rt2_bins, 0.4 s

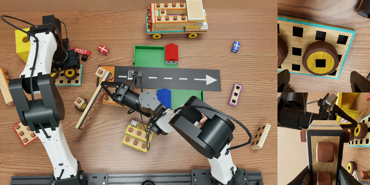R 325 150 139, 51 86 0, 14 -8 -99, 31. L 426 308 67, 0 0 -100, 15 -99 0, 74. Camera 18 44 908, 34 -2 -94, -3 -100 1

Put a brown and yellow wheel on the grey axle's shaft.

0 128 128 129 128 128 128 207 128 128 123 128 127 128 54
